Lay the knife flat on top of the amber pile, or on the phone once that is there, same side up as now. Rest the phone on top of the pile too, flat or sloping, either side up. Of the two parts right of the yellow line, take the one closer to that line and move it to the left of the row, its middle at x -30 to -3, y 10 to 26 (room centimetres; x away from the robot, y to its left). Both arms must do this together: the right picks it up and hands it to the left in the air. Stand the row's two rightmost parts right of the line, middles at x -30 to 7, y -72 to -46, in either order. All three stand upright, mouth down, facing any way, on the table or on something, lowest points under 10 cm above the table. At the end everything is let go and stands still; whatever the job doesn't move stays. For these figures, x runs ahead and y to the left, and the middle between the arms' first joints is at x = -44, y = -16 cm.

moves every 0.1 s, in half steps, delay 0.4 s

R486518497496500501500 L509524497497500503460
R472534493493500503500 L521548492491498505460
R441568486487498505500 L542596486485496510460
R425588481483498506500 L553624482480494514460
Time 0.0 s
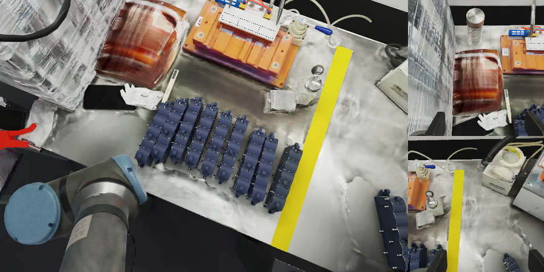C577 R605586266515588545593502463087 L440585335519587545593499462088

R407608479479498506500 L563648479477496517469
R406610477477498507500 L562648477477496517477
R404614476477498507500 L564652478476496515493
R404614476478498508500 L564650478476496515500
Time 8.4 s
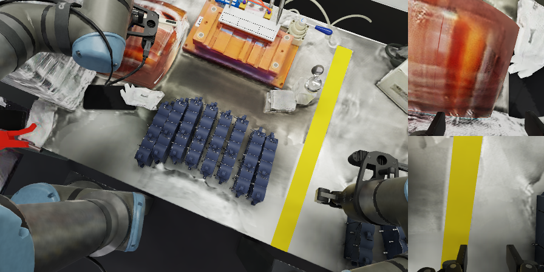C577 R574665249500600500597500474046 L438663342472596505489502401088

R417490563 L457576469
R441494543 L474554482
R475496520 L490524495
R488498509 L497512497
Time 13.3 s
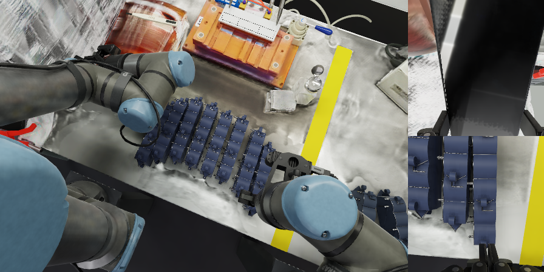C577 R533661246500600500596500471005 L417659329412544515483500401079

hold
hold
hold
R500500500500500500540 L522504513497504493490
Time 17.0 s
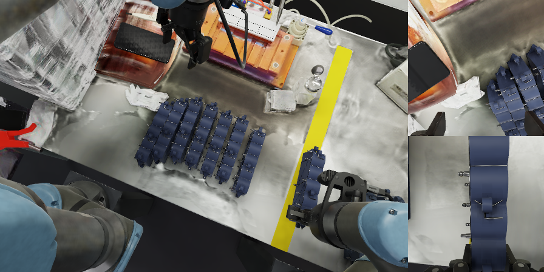C577 R563665237500600500596500471035 L486646331480596479573500432087

R513560495 L522492483502482499500
R505542496 L510494492502494499500
R501520497
R501510497
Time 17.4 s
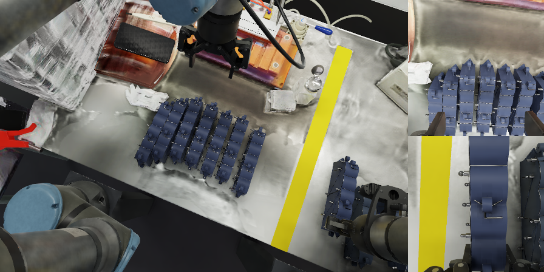C577 R582671232500600500596500471035 L504639318494598479597500474087

hold
hold
hold
hold
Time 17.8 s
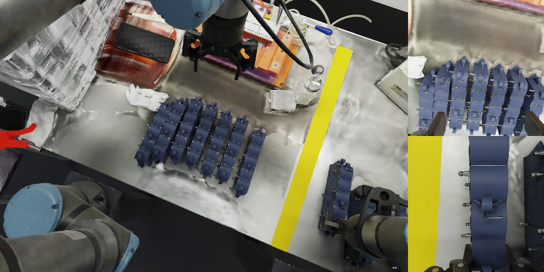C577 R583678231500600500596500471035 L506639317495598479598500479087

R499500498500500500522
R499500498500500500522
R499500498500500500522
R500502500500500500515
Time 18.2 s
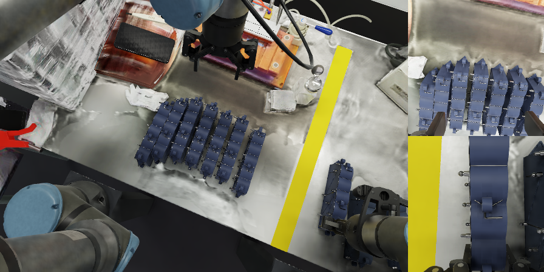C577 R583678231500600500596500471035 L506639317495598479598500479087

R500472500
R500444500
R516422496506496498500
R533426490509492497500
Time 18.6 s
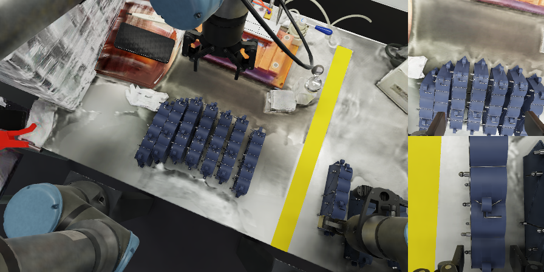C577 R583678231500600500596500471055 L506639317495598479598500479087

R574446476522480496500
R604464465528472496500
R627484457535468496500
R589492469524478495500
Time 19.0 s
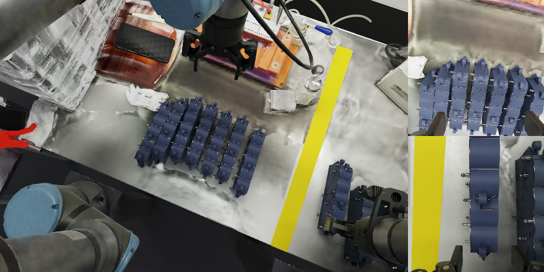C577 R585669230501600501596500472056 L506639317495598479598500479087

R589496469525478497500
R559496480516484498500
R590496466523478500500
R597492468528474500500
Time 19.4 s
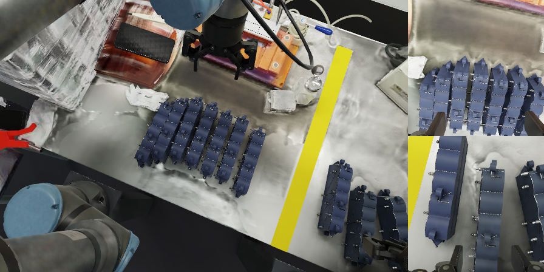C577 R603663224502598519599500488056 L506639317495598479598500479087

R600494465528476500500
R567494479520482501500
R530494493508492499500
R514496497
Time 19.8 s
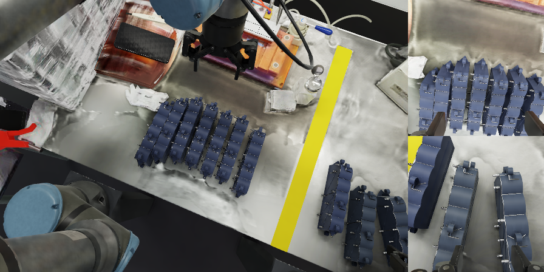C577 R617662220499595532600500501056 L506639317495598479598500479087

hold
hold
hold
hold
